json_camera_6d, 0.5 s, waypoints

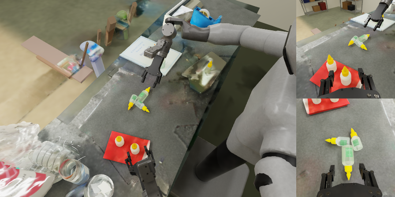R 3 -77 861, -38 90 21, -86 -43 28, 56. L -38 192 625, -32 -59 74, 94 -28 18, 56. Camera 761, 0 -54 -84
{"right": {"position": [0.003, -0.077, 0.861], "rotation": [-0.338, 0.072, -0.939, -0.860, -0.430, 0.276], "gripper": 0.056}, "left": {"position": [-0.038, 0.192, 0.625], "rotation": [-0.103, -0.752, -0.651, 0.941, -0.285, 0.180], "gripper": 0.056}}

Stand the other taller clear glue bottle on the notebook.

{"right": {"position": [-0.002, -0.078, 0.859], "rotation": [-0.335, 0.078, -0.939, -0.863, -0.426, 0.273], "gripper": 0.057}, "left": {"position": [-0.037, 0.192, 0.625], "rotation": [-0.103, -0.752, -0.651, 0.942, -0.284, 0.179], "gripper": 0.057}}
